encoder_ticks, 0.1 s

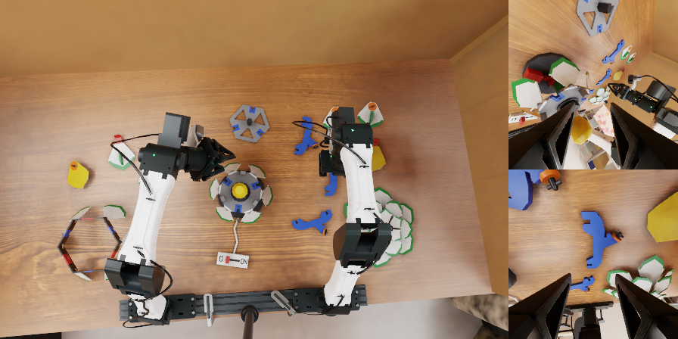R joints -3 132 115 -89 5 2, 381 -283 89, -25 -6 -97, -6 -99 8, 59. L joints -15 120 113 -70 43 -51, 409 33 194, 1 -69 -72, 54 -61 58, 48. Camera 271 -28 1115, 12 -2 -99, -4 -100 1
2019,3544,3361,1030,2101,2066,59,1882,3416,3332,1252,2536,1469,48

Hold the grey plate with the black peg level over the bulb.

2020,3543,3343,1049,2121,2059,60,1848,3439,3322,1366,2417,1654,45
